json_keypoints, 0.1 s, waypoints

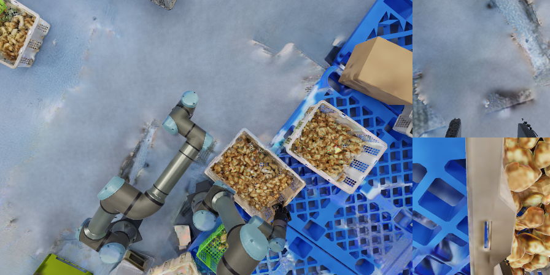R -157 -680 307, 18 -45 -88, 89 45 -5, 16. L 489 -297 345, -30 33 -90, 89 44 -13, 49. Camera 549 -442 1749, -13 3 -99, -34 -94 1
{"right": {"points": [-178.6, -626.3, 412.2, -173.4, -688.3, 308.0, -141.6, -672.4, 306.2]}, "left": {"points": [524.9, -336.2, 452.2, 519.6, -281.8, 340.0, 458.7, -312.0, 349.2]}}

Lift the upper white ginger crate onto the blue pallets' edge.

{"right": {"points": [-181.2, -627.7, 414.1, -171.5, -687.0, 309.7, -153.7, -678.2, 308.3]}, "left": {"points": [525.9, -334.6, 454.9, 522.5, -280.0, 342.7, 461.6, -310.1, 350.8]}}
